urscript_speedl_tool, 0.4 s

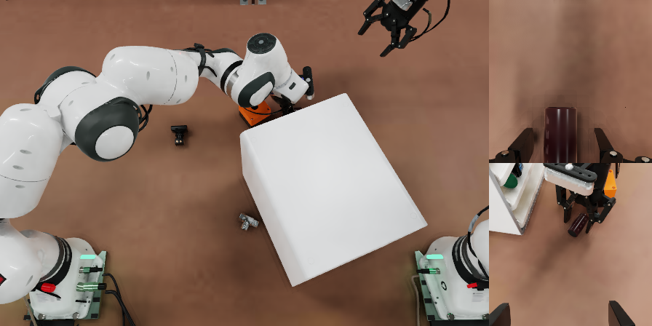R 339 812 689, -48 82 -32, -55 0 83, 89. L 130 1001 586, 31 95 1, 3 0 -100, 59. Camera 1019, -2 93 38, 100 2 0

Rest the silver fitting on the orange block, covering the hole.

speedl(in_tool([0.000, 0.000, 0.000, 0.00, 0.00, 0.00]), a=5) # right
rq_move(0) # right
speedl(in_tool([0.006, 0.001, -0.128, 0.00, 0.00, 0.00]), a=5) # left
rq_move(90) # left
